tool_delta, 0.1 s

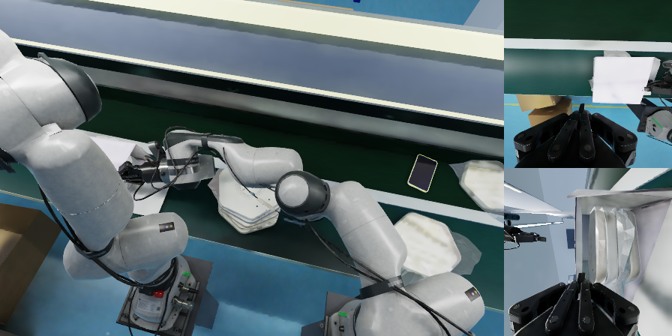R -476 884 495, -99 11 -4, 11 99 -1, 4. L -718 699 575, -3 99 -17, 98 -1 -21, 0. Camera 1003, 0 86 51, 100 0 0

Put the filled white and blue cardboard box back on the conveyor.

R500502498499500499496 L499500499500500500500
